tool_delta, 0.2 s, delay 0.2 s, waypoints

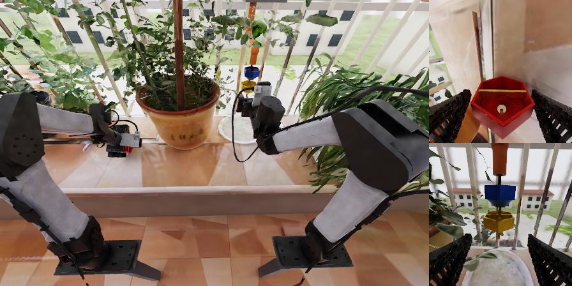R 152 310 565, -3 -10 99, 100 0 3, 87. L -402 524 500, -4 86 52, 3 52 -86, 94. Camera 568, 1 72 70, 100 -1 0

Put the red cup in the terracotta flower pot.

R498499501500499499501 L500501500500501499460
